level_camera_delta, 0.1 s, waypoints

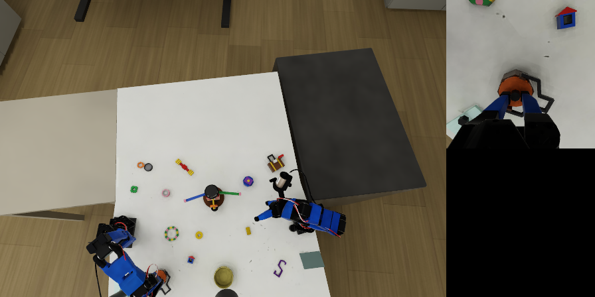R 132 827 84, -53 83 18, 80 43 42, 114. L -215 851 -147, -1 100 0, 88 0 -47, 17. Camera 894, -1 94 33, 100 1 0

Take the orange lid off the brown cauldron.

L505499500501500501483
